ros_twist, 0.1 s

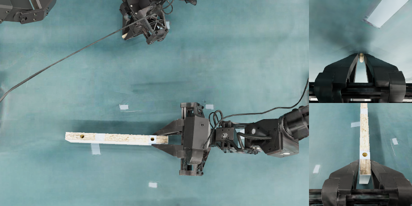R -87 -3 43, 3 91 -42, 100 -4 -1, 16. L 180 65 12, -25 42 -87, -86 -50 0, 6. Camera -170 3 809, 21 0 -98, 0 -100 0

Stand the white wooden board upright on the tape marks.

right_twist: {linear: {x: 0.000, y: 0.000, z: 0.000}, angular: {x: 0.00, y: 0.00, z: 0.00}}
right_gripper: {position: 0.000}
left_twist: {linear: {x: 0.015, y: 0.001, z: 0.020}, angular: {x: -0.04, y: -0.03, z: 0.00}}
left_gripper: {position: 0.000}
